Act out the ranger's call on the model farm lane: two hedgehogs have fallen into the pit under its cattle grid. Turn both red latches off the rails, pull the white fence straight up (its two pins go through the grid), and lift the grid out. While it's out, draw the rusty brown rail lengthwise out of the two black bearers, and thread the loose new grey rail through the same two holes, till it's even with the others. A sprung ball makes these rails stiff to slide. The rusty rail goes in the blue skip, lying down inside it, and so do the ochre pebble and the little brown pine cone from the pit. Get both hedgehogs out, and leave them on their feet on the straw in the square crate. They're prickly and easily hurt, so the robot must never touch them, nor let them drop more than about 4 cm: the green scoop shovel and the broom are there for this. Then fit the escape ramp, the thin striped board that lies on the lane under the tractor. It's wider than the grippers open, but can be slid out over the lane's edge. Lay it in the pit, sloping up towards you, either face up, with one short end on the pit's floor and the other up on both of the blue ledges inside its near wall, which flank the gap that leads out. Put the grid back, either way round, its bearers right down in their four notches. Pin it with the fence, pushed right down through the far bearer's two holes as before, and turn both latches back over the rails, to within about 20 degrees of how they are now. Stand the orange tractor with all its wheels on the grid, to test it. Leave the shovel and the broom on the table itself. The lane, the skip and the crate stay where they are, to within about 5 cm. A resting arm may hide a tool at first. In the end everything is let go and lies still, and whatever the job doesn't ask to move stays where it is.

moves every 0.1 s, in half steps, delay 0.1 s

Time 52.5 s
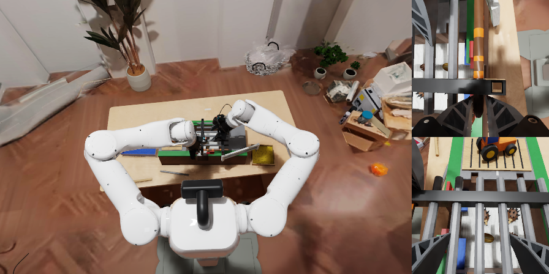C559 R500769416441581501501500600064e583694356 L484770397525596516500516401010e405677349

L502500501500500500491
L500500500
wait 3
L496500502
L492500501
L476500500
L463500500
L446500501
L435500502e465490465
L425500502
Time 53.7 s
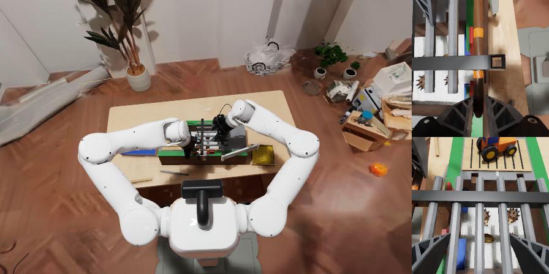C559 R500769416441581501501500600064e583694356 L476769397525595516499517401010e400677346

L423500500
L449500501
L449500501
L435500499
L449500498
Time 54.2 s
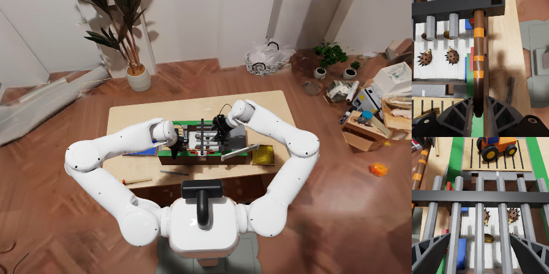C559 R500769416441581501501500600064e583694356 L461769397525595516499517401010e392676337

L450500500
L436500498
L448502500e472518471
L449502501e474520472
L439500501
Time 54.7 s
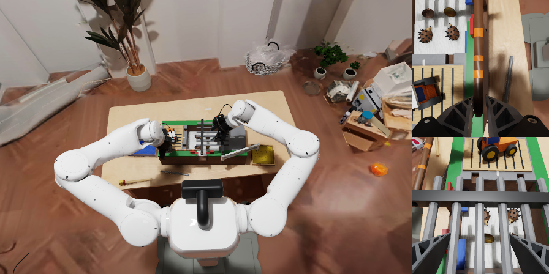C559 R500769416441581501501500600064e583694356 L448769397525596516499517401010e385678329

L449500501
L451498505
L438498508503498500491
L438500508
L441500508
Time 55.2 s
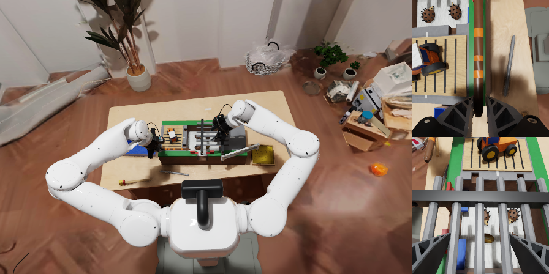C559 R500769416441581501501500600064e583694356 L433769398525595517500518402010e380682322

L433500514503498500491
L429500516504496501491e481526473
L429502513504496501491e482528474
L432500515
L429502516504498501491
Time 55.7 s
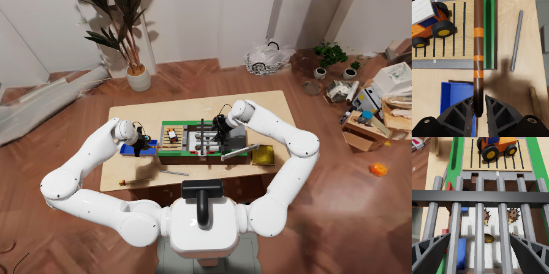C559 R500769416441581501501500600064e583694356 L417769401524595520500521402010e377686316

L426504516
L427506514504496501491
L430508517
L438520521503498500491
L438530526503498503491e501514517
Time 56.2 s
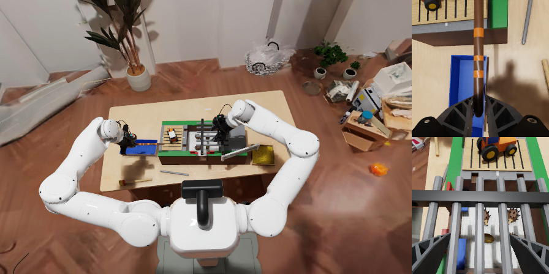C559 R500769416441581501501500600064e583694356 L399770407523594525501526403010e375689315

L449530522e503514518
L460538529503498500491
L463546534504498501491
L463552531503498503491
L466552534
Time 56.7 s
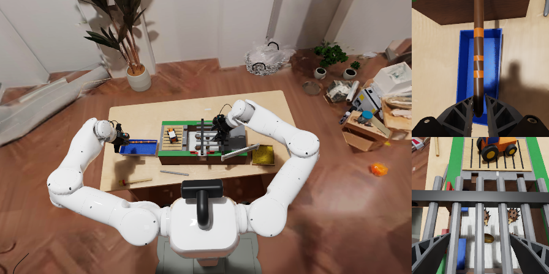C559 R500769416441581501501500600064e583694356 L387779415521593529502530405010e377692321

L463554534502498501491
L467550532
L477536517500498503491
L483528517
L484526518502500501491
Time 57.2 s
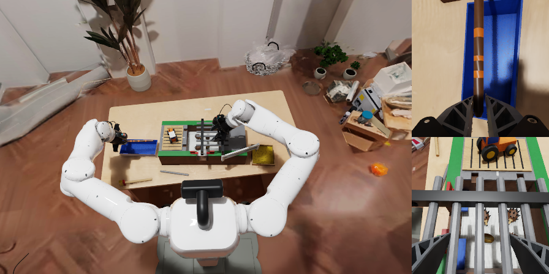C559 R500769416441581501501500600064e583694356 L380789423520593532503532405010e382695332

L486526517
L488522511
L489516509502500501491
L492512509
L494512508
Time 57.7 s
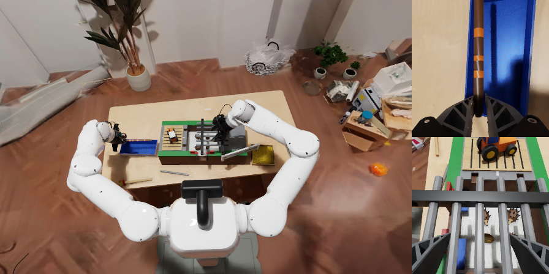C559 R500769416441581501501500600064e583694356 L376794426519592533502533406010e385699337

L495510509
L495512506
L495512506
L496508505
hold
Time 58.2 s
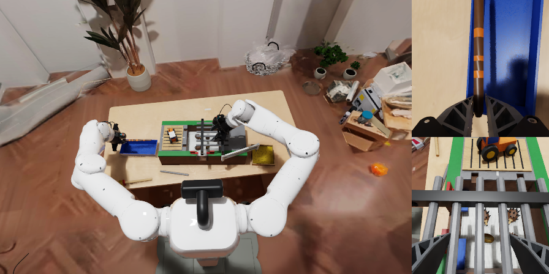C559 R500769416441581501501500600064e583694356 L375797428519592533502533406010e387702339

hold
hold
hold
L503510500501500498491
L503518500
L503538500
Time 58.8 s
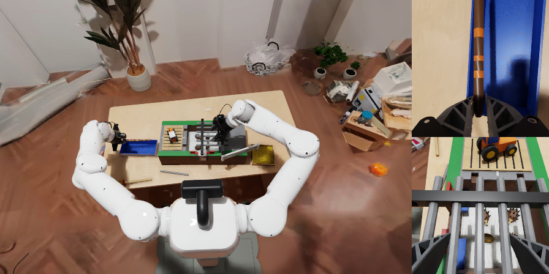C559 R500769416441581501501500600064e583694356 L375798428520592534503534406010e387703340

L504548501
L503536497
L500530497
L500528503502498501491
L503532500
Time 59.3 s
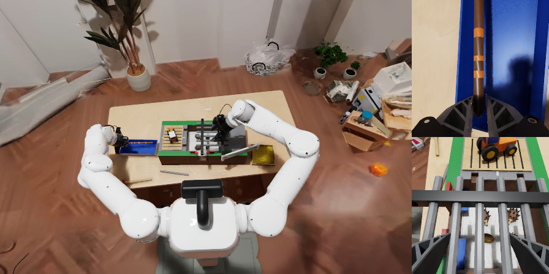C559 R500769416441581501501500600064e583694356 L376807429520592534503534406010e389708343

L501524498
L501514498
L500512500
L499512502
L500516500
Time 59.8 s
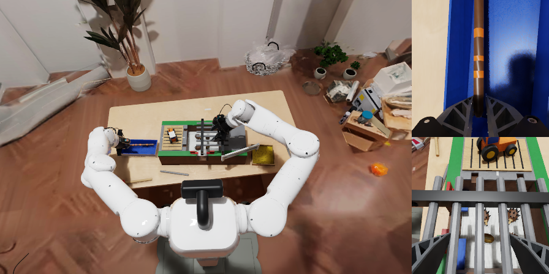C559 R500769416441581501501500600064e583694356 L376812429519592534503534406010e391711344

L500514500
L500512500
L500510500
L500506500
hold
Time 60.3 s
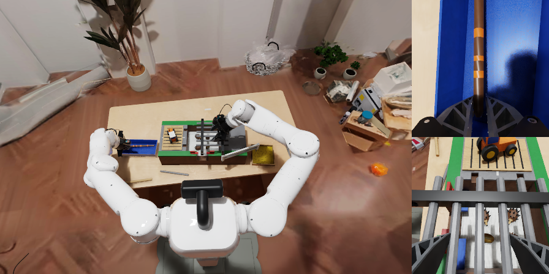C559 R500769416441581501501500600064e583694356 L376815428519592534503534406010e392714345

hold
hold
L502500501500500500514
L500500500500500500511
L500500500500500500508
hold
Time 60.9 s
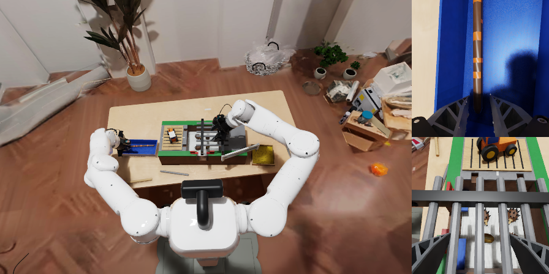C559 R500769416441581501501500600064e583694356 L376815429519592534503534406020e392714345

hold
hold
hold
hold
L498494499
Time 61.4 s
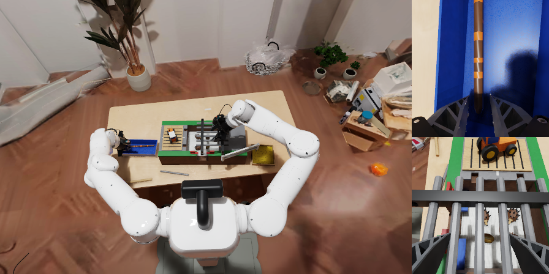C559 R500769416441581501501500600064e583694356 L376815429519592534503534406020e392713344

L495488496
L494470492
L491456489
L506446484498502496500
L518444476494504492500
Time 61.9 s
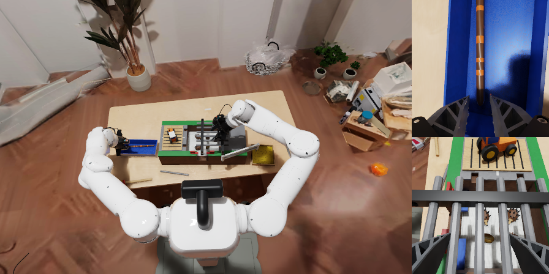C559 R500769416441581501501500600064e583694356 L376808427520592533503534406020e389708342

L536460467490506487500
L548474462490506484500
L541486467493506486500
L543492468492506485500
L553500459489508482500
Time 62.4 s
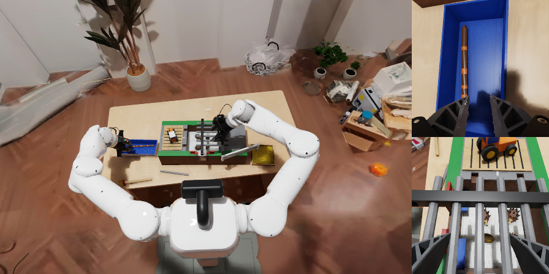C559 R500769416441581501501500600064e583694356 L386801418532591525501525403020e384702336

L559502456489510482500
L535500472492506488500
L536500473492506488500e493512489
L548502462489508485500e492514488
L557506454487508481500
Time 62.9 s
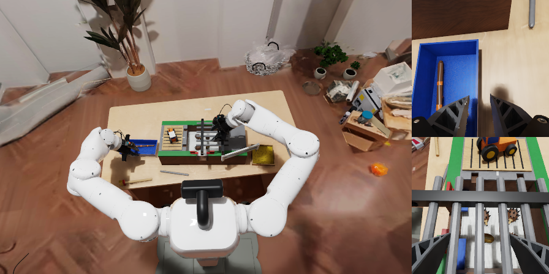C559 R500769416441581501501500600064e583694356 L398801409546588513497516401020e383703334

L536504470492506488500
L534504469492506488500
L549502461490508484500
L553504456487508484500
L536502470492506488500
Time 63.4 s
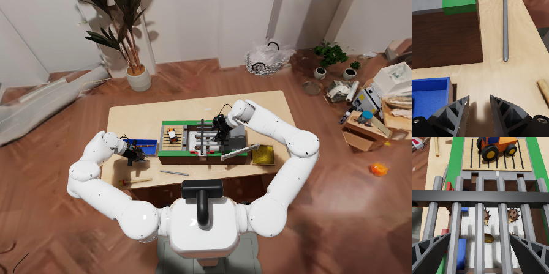C559 R500769416441581501501500600064e583694356 L410802400558581502492508401020e382705333

L529502475493506489500
L531502473492506491500
L529504478494506492500
L526502482495504493500
L520502486495502493500
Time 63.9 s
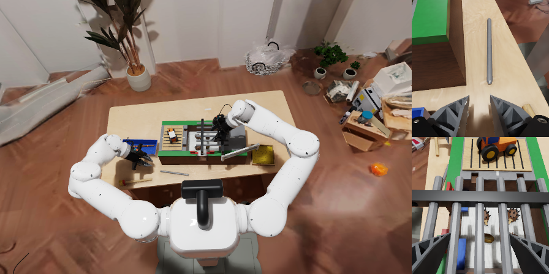C559 R500769416441581501501500600064e583694356 L418802393565576494488503401020e382706333

L516500487497502495500
L512502489
L512500489497504497500
L509500489495502496500
L512502492498502496500
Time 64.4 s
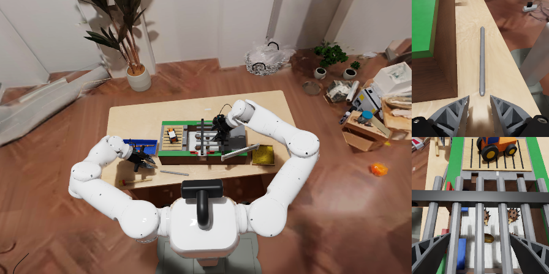C559 R500769416441581501501500600064e583694356 L421803390568573491486501401020e382707333

L509502492
L505500497
hold
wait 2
L504506498
L510512498
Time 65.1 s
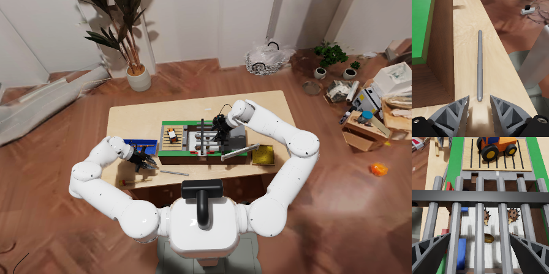C559 R500769416441581501501500600064e583694356 L423803390569572490485501401020e383708334

L521526494
L528536492
L521526491
L515524492
L512524495
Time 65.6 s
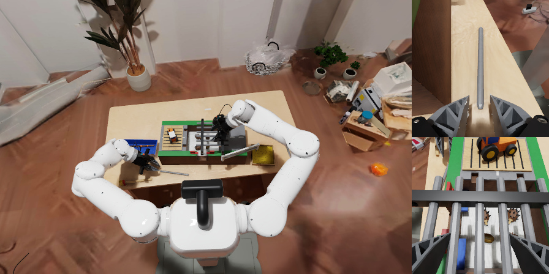C559 R500769416441581501501500600064e583694356 L427808389569572491486501401020e384710335

L514526493
L510522495
L507514495
L504512495
L503514497
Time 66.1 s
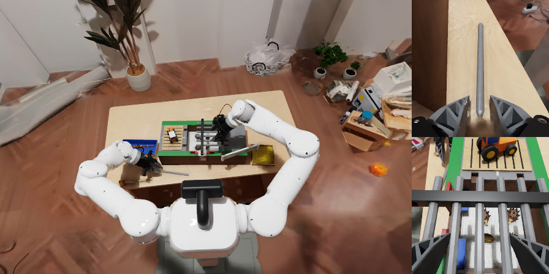C559 R500769416441581501501500600064e583694356 L430813389569572491486501401020e385712337

L504516495
L503514497
L501512496
L500512497
L500508497
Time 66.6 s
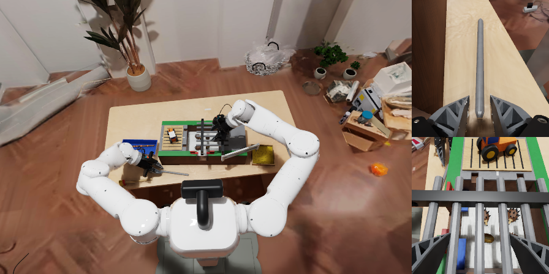C559 R500769416441581501501500600064e583694356 L431816388569572490486501401020e386713338

L501504498
hold
hold
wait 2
L498502499497500500481
L498502499497500500481
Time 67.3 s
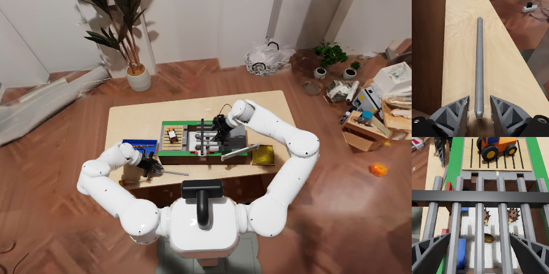C559 R500769416441581501501500600064e583694356 L431816388569572490485500401015e387714338

L500500500500500500492
L500500500500500500492
L498500499500500500492
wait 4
L498492499
L500484500
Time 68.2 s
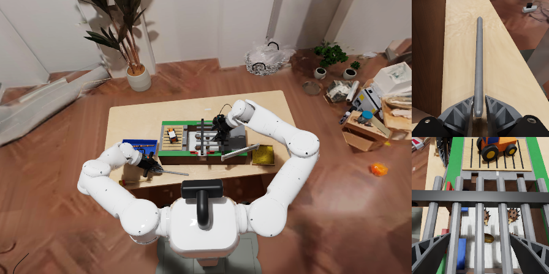C559 R500769416441581501501500600064e583694356 L431816388569572490485500401009e386713338

L503464500
L504448495
L508424488501496498492
L511410481500494500492
L516400485503492500492
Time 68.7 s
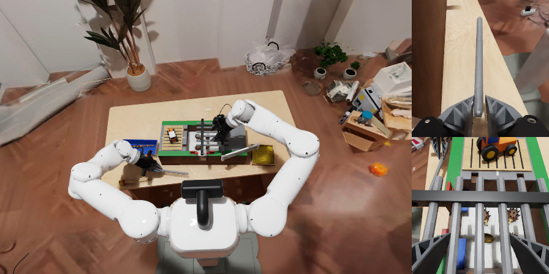C559 R500769416441581501501500600064e583694356 L431804385568572490487498401009e381707331

L518396492504490498492e466476426
L515398513503490497492
L515400534504492498492
L517408554503492500492
L519414564503492500492
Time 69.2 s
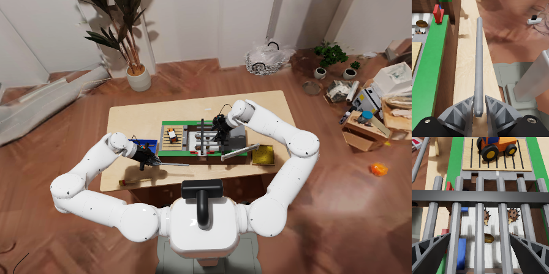C559 R500769416441581501501500600064e583694356 L434781386569572495496498400009e375700319

L527434557504494501492
L536448544
L535470524501498498492e505502515
L526484512e503506508
L521496503
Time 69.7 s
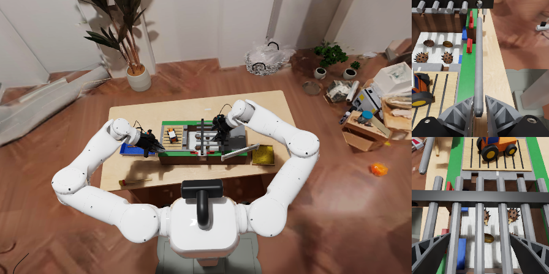C559 R500769416441581501501500600064e583694356 L441768396569573499500499400009e377697324

L519496503
L519496503
L519496503
L520496501
L516496500
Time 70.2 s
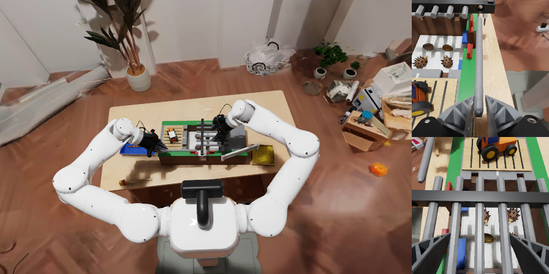C559 R500769416441581501501500600064e583694356 L444768396569572500501499400009e378697325

L510496501
L506496502
L506496502
L506496502
L503498503
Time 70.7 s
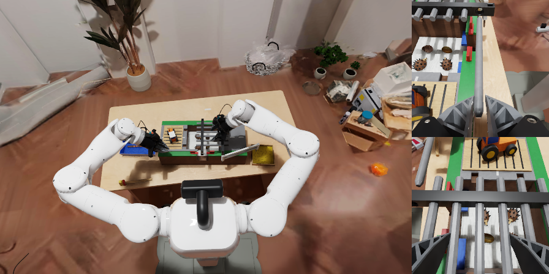C559 R500769416441581501501500600064e583694356 L446768396569572499500499400009e378697325

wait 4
L502500501
hold
L509500502499502502492
L513500503
L521500503
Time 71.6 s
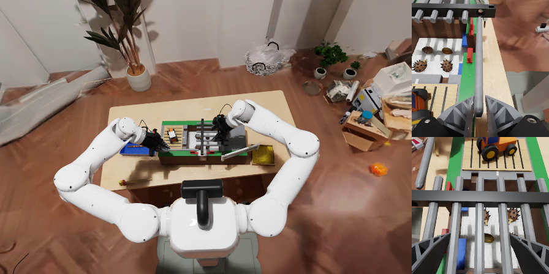C559 R500769416441581501501500600064e583694356 L447768397569573499500499400009e379697326

L526500501500502500492
L537500497
L546498495
R491496495 L563496494
R485492493 L576492491501504496492
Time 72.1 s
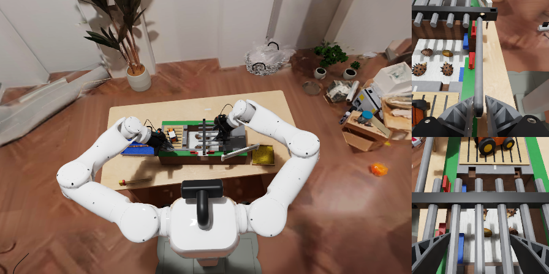C559 R502770417443582502503500600065e584694355 L453769398567574499501498400009e380697329

R479490490 L500500500500500500492
R479490490 L500500500500500500492
R490494497 L480504514502492501492
R497500497 L495500503
L494500500
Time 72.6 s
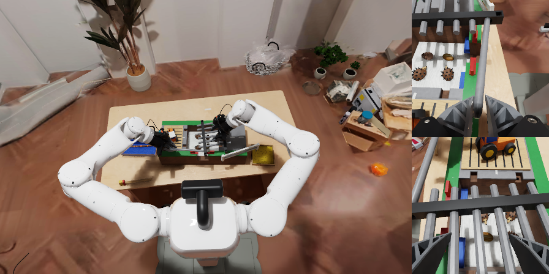C559 R500769416441581501502500600065e584694355 L455769399568574500502499400010e381697330

hold
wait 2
L494500500
L491500498
L487502494
L485502493
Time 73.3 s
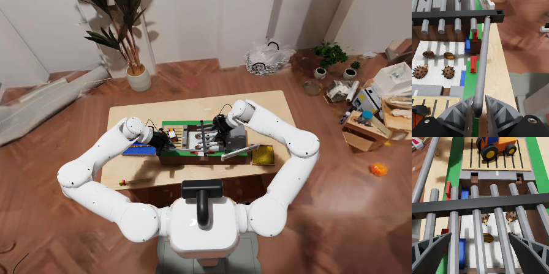C559 R500769416441581501501500600065e584694356 L453769399568574501503499400010e380697329

L489502491
L491502492
L489502491
L489502491
L491500492
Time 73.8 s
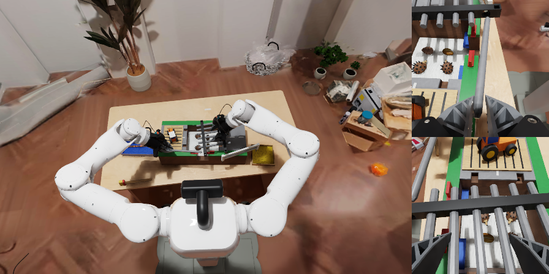C559 R500769416441581501501500600065e583694356 L450769397568574501503499400010e379697327

L492500494
L495500496
hold
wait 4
L501504496500498497492
L502506494500494497492
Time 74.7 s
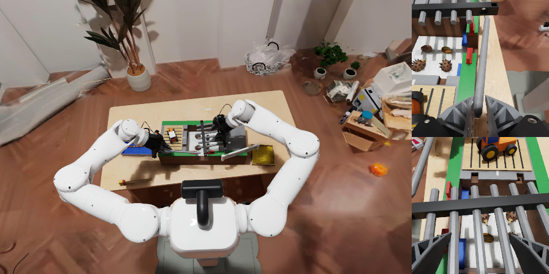C559 R500769416441581501501500600065e583694356 L449769396568574501503499400010e378697325

L505512488499488492492
L507512485499486489492
L503514487498490493492
L505510488498492493492
L506510490499492492492
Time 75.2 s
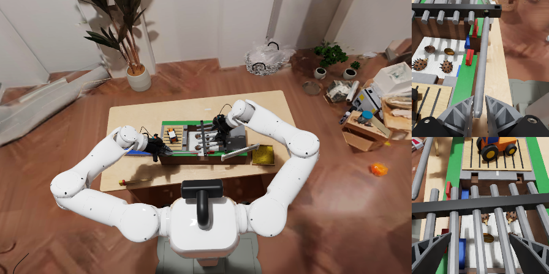C559 R500769416441581501501500600065e583694356 L450771394572569508511499401010e376700320

L505512488499490492492
L503508490498492493492
L502508491498494496492
L502508494498494496492
L502506494
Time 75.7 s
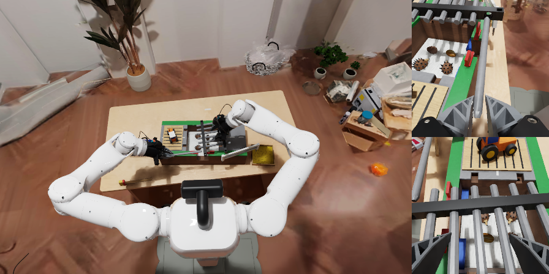C559 R500769416441581501501500600065e583694356 L451773392575565513518498402010e374701317

hold
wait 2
L503498500
L506498500
L507496501502502501492
L507496501
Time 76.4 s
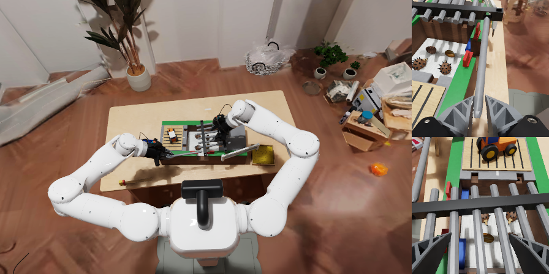C559 R500769416441581501501500600065e583694356 L452774391576564513519497402010e374702316

L509496502
L510496503
L513496503
L513496503
L512496502
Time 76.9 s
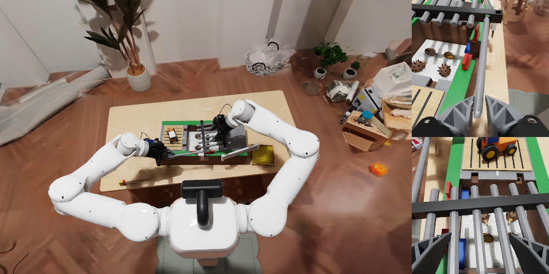C559 R500769416441581501501500600065e583694356 L453774392575565513519497402010e375701317

L512498502
L512498502
L512496502
L512496502
L513496503
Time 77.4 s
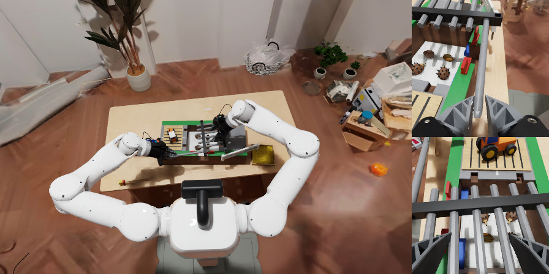C559 R500769416441581501501500600065e584694356 L456773392575565513519497402010e375701318

L516496503
L517496501
L513496500
L514496502
L517496501
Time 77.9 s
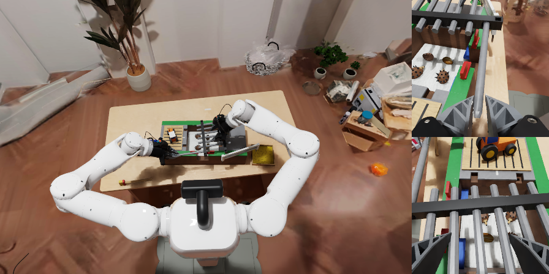C559 R500769416441581501501500600065e584694356 L458773392575565513519497402010e375701319

L513498500
L507498501
L504498501
L504498501
L504498501
L504498501
hold
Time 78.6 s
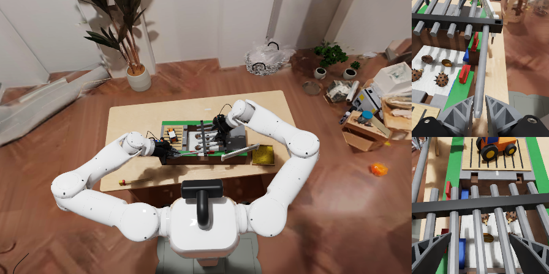C559 R500769416441581501501500600065e584694356 L460773392575565513519498402010e376701320

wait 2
L507498501
L514498502
L529496503
L539496504
L543494502
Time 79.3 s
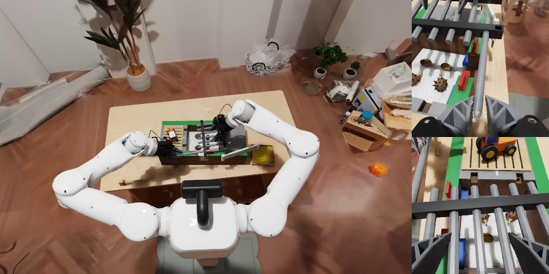C559 R500769416441581501501500600065e584694356 L464772393575565513519497402010e377700323

L540496503
L530496502
L523498501
L520498501
L520498501
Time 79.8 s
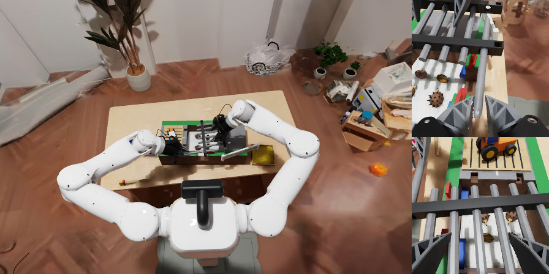C559 R500769416441581501501500600065e584694356 L472771394575565513519497402010e379700327

L517498501
L514498502
L514500502
L514500502
L510500501
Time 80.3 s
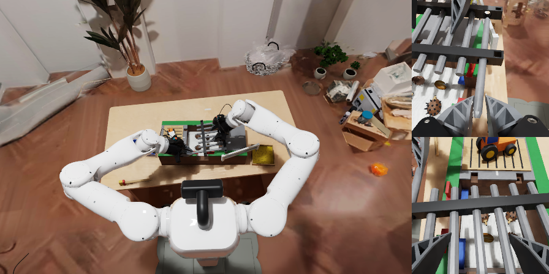C559 R500769416441581501501500600065e584694356 L477771394575564512518497402010e380700330

hold
hold
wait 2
L503500500500498500492
L504500501500498497492
L507500501
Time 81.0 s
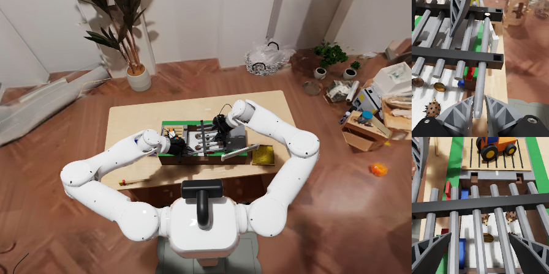C559 R500769416441581501501500600065e584694356 L478771394576564513519497402010e381700331

L512500502
L514498502
L514498502
L514498502
L514498502
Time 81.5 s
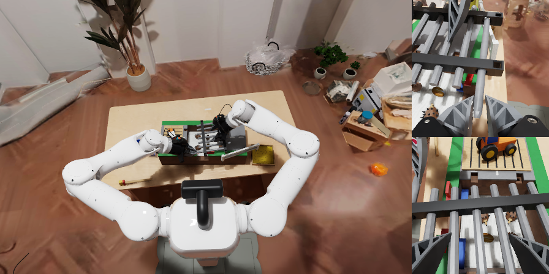C559 R500769416441581501501500600065e584694356 L481770394576564513519497402010e382700332

L516498503
L519498503
L512498502
L509498502
L512498502
